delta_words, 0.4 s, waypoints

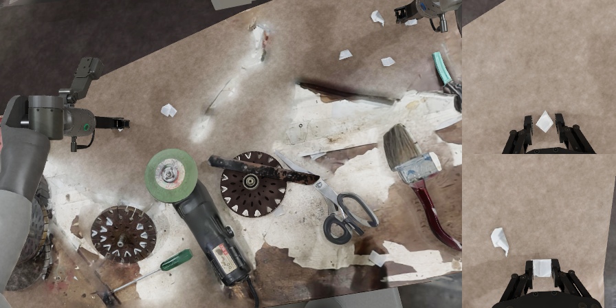R 203 816 499, -5 93 37, 99 -1 14, 24. L -467 836 319, 3 96 29, 99 0 -10, 30. Camera 850, -21 94 26, 97 22 0

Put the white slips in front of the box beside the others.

R left 1 up 12 away 2 tipaway 1 close 5 L down 4 near 3 tipnear 1 open 1
